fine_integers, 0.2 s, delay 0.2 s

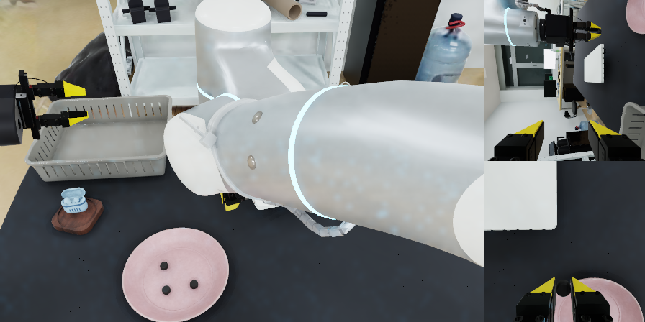R 576 69 115, -1 4 -100, -94 -34 -1, 15. L 702 346 259, 33 -93 -17, -6 17 -98, 46. Camera 81 34 704, 72 1 -70, 0 -100 -1
57558,6948,11546,-25466,17844,476,1477,70238,34606,25856,-3773,22209,-18607,4568

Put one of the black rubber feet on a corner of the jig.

61088,1995,11722,-25119,17720,1311,706,70241,34620,25864,-3783,22211,-18614,4594
